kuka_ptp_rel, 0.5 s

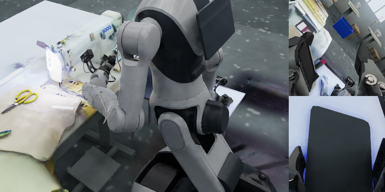R joints -101 -91 126 -36 -22 20 -40, -117 -509 17, -28 -78 -56, -96 25 14, 84. L joints 87 -66 -61 -99 14 -39 -27, 319 -22 440, 29 -95 10, -63 -11 77, 44. Camera -577 1152 1353, 41 -67 -62, -85 -52 0

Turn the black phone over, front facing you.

R: PTP_REL {A1 -4.34, A2 -2.67, A3 -0.56, A4 -9.66, A5 -0.14, A6 4.16, A7 1.93}
R: GRIP(59.6)
L: GRIP(43.6)
